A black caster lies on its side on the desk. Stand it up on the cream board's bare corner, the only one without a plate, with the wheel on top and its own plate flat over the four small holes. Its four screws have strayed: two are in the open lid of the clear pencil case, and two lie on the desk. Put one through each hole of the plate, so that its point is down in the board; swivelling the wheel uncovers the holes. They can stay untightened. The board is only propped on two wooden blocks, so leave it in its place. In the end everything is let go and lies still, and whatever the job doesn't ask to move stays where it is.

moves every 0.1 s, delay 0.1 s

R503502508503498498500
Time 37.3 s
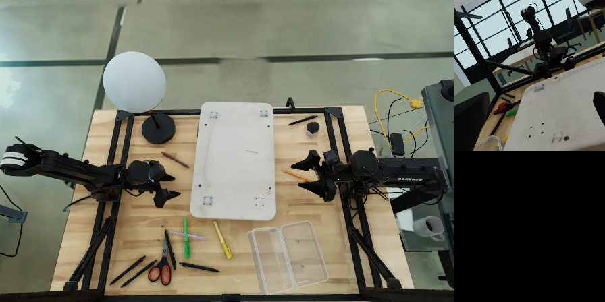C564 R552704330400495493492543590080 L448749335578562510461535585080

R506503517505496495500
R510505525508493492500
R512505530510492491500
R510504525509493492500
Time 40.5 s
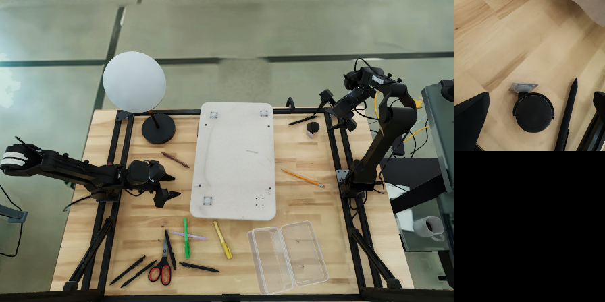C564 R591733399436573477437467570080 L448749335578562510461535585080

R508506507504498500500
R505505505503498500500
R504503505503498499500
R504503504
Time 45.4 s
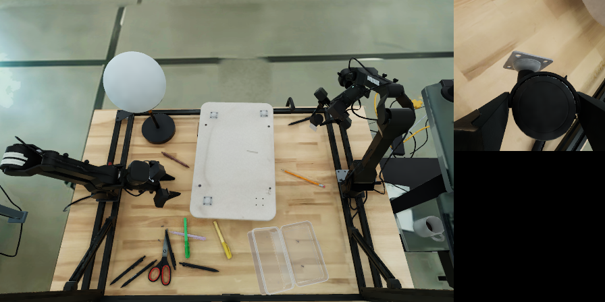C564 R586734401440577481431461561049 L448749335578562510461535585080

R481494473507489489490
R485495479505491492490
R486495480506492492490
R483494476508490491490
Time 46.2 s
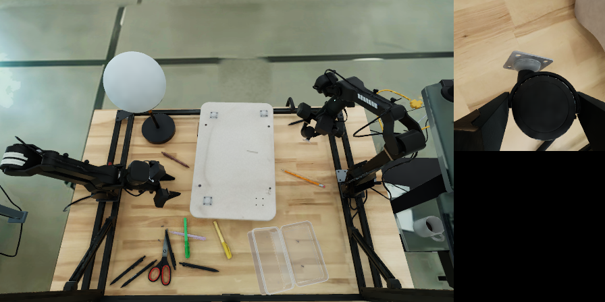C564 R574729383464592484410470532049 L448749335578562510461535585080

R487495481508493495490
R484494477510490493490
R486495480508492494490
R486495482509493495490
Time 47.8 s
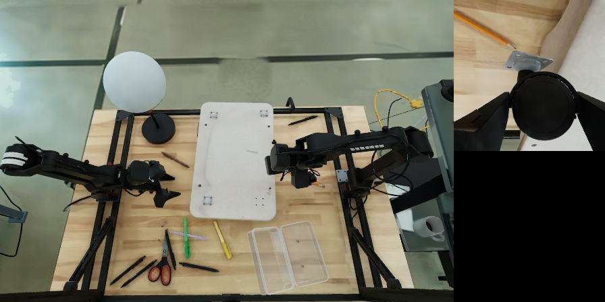C564 R548719347484593533403490480049 L448749335578562510461535585080

R480492475514497499490
R480493476513497499490
R480492476513497499490
R479493475514497499490
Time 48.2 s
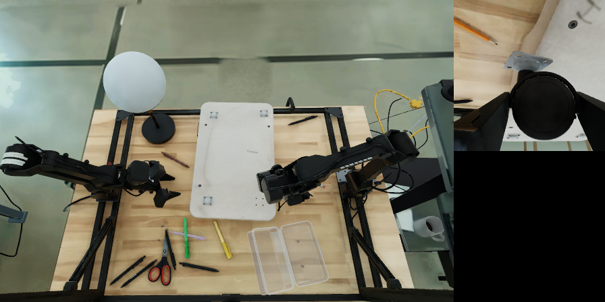C564 R540717337483585549404496473049 L448749335578562510461535585080

R480493476514497500490
R481494476513497500490
R480494476513496500490
R482495477512497500490
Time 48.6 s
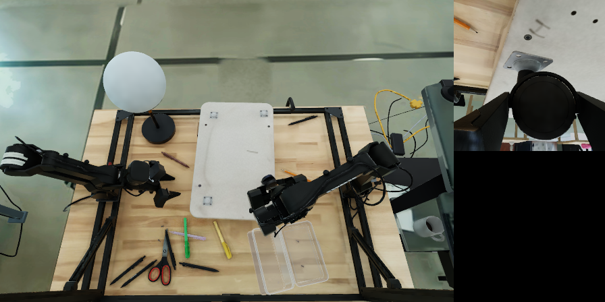C564 R532714326479575563405501468049 L448749335578562510461535585080

R488497485508498500490
R490502490505499500490
R490506491504499500490
R491506491503499500490
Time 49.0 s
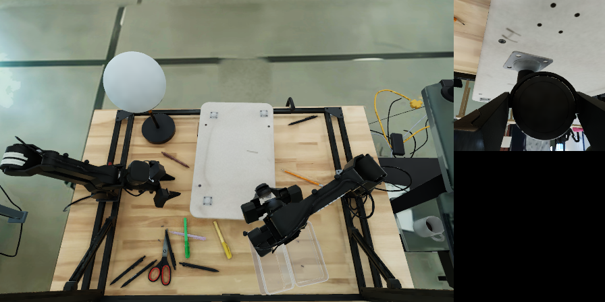C564 R527714320477568570406505465048 L448749335578562510461535585080

R493505493503499501490
R495504495
R496504496
R496503496501500500490
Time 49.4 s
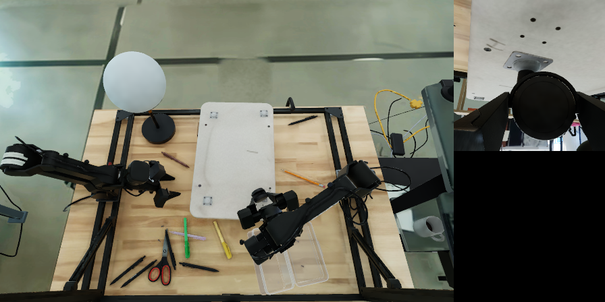C564 R524717317476565572407505464048 L448749335578562510461535585080

R496502497
R496502497502499500490
R497502497
R497502497
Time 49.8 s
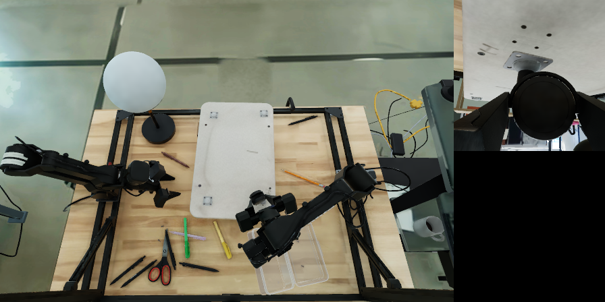C564 R523718316476564573407506464048 L448749335578562510461535585080

R498501498
hold
hold
hold
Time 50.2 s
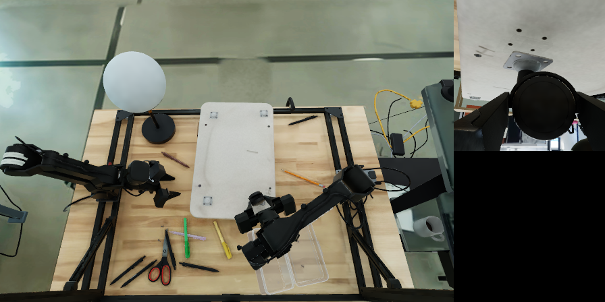C564 R522718315475564573407506463048 L448749335578562510461535585080

R500504500
R501507500500501501490
R501507501
R501506500
R500506501499500500490
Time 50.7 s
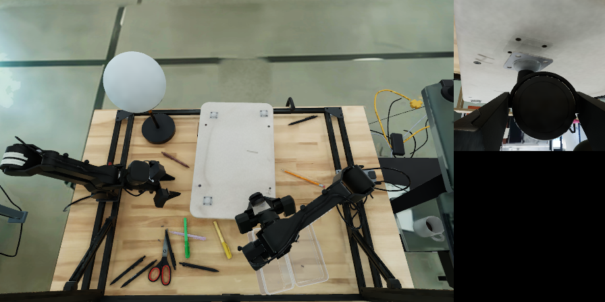C564 R522720315475564573407505464048 L448749335578562510461535585080

R500505500
R500505500
R501505500
R501506500
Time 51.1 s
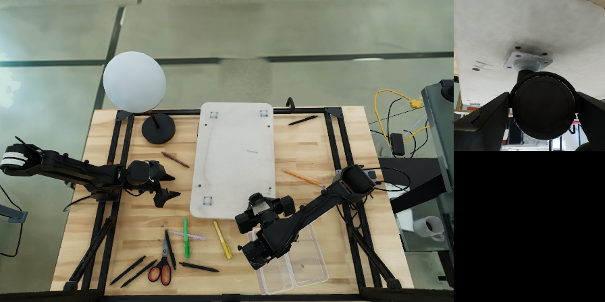C564 R522722315475564573407504464048 L448749335578562510461535585080

R501504500
R500502501
hold
hold
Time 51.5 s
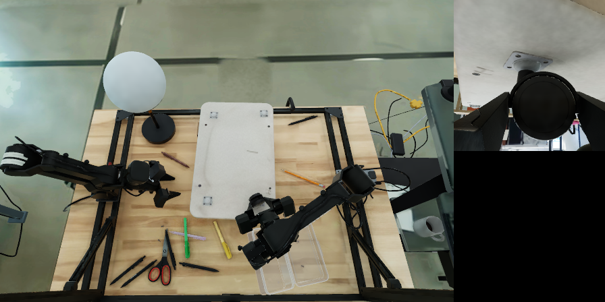C564 R522723315475564573407504464048 L448749335578562510461535585080

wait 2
R500500500500501500516
R500500499500501500516
R501501500500500500513
hold
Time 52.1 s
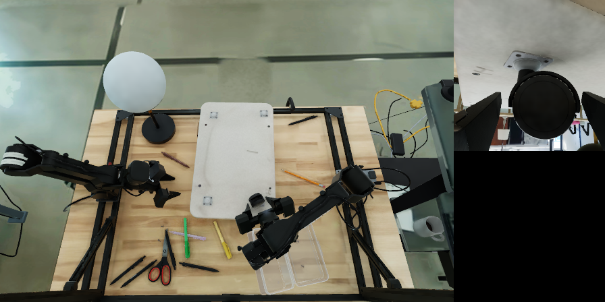C564 R523723315476564573407505465062 L448749335578562510461535585080

hold
hold
hold
hold
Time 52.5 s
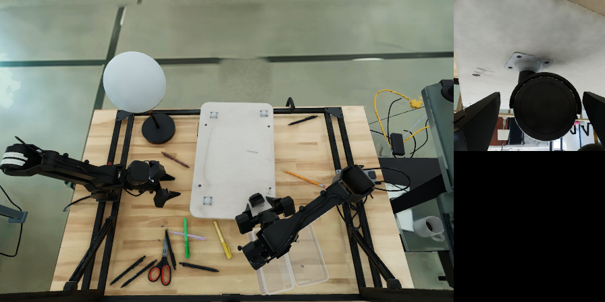C564 R523723315475564573407504465063 L448749335578562510461535585080

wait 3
R502497494496500499500
R504494487493500498500
R509491476489499496500
R513489469487498495500
R509493479491499497500
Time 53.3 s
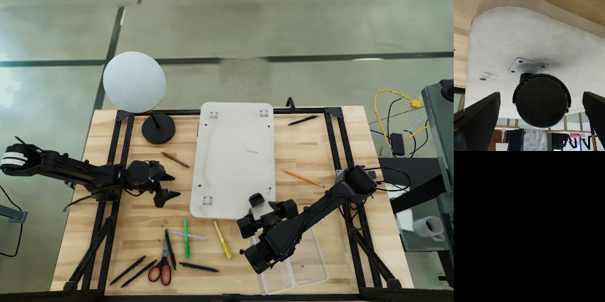C564 R525721309478572565407504464063 L448749335578562510461535585080

R512500481493495497493
R518507478492490496493
R519507476492489497500
R519509477493489497492
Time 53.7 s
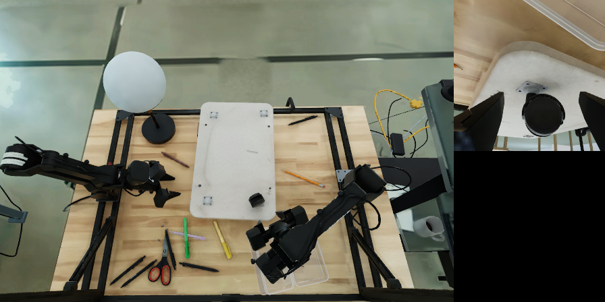C564 R531721300477581554411504455057 L448749335578562510461535585080

R521510476494487497492
R519509479495488497495
R519510479495488496492
R521512478495486496492
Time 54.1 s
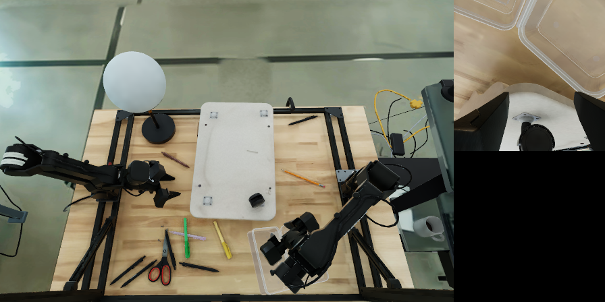C564 R539725291472586543419504441048 L448749335578562510461535585080

R519511480496488497495
R519511479495488496492
R521512478495487495492
R520510481496488496495
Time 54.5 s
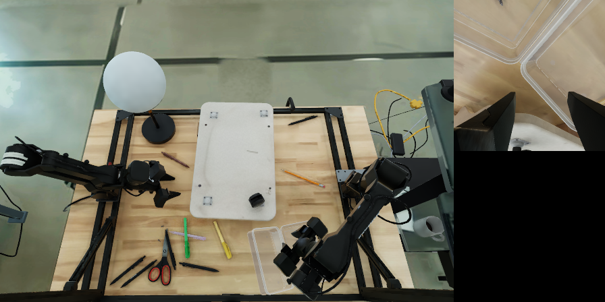C564 R548729283471590533431504428037 L448749335578562510461535585080

R519511481496488496492
R521513479496487495492
R519512480497488495495
R518513481497488496492
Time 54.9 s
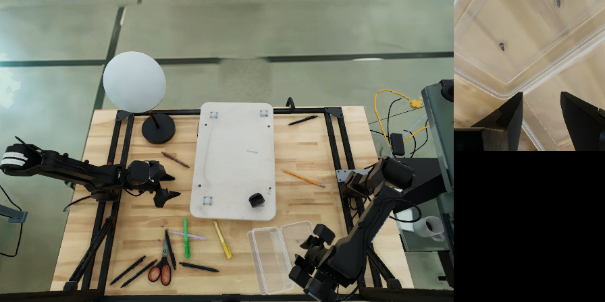C564 R556734275472593522445504417028 L448749335578562510461535585080

R518515481497488495492
R518515481497488495495
R511516488498492497495
R504516494499495498500
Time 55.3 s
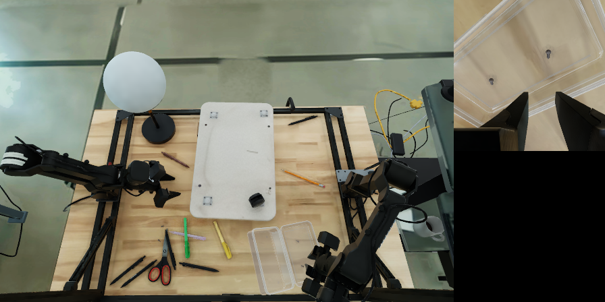C564 R563739268475596514459503409019 L448749335578562510461535585080

R501516497500497499500
R501513498500498499500
R501510498500498499500
R501508498
